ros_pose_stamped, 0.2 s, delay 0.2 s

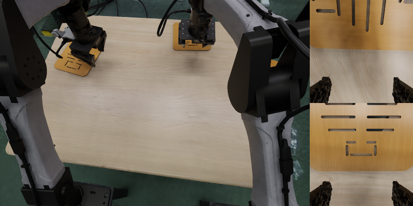R 520 -59 46, 25 2 -97, 7 -100 0, 65. L 436 270 46, -1 0 -100, 98 -21 -1, 66. Camera 55 -12 547, 41 10 -91, 13 -99 -5
right_pose: {position: {x: 0.5198, y: -0.0593, z: 0.0459}, orientation: {x: -0.991, y: -0.034, z: -0.127, w: 0.005}}
right_gripper: {position: 0.0652}
left_pose: {position: {x: 0.4358, y: 0.2700, z: 0.0456}, orientation: {x: -0.777, y: -0.630, z: 0.003, w: 0.004}}
left_gripper: {position: 0.0665}

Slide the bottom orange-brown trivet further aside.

right_pose: {position: {x: 0.5198, y: -0.0593, z: 0.0459}, orientation: {x: -0.991, y: -0.035, z: -0.126, w: 0.005}}
right_gripper: {position: 0.0650}
left_pose: {position: {x: 0.4350, y: 0.2708, z: 0.0407}, orientation: {x: -0.777, y: -0.630, z: 0.007, w: 0.008}}
left_gripper: {position: 0.0654}
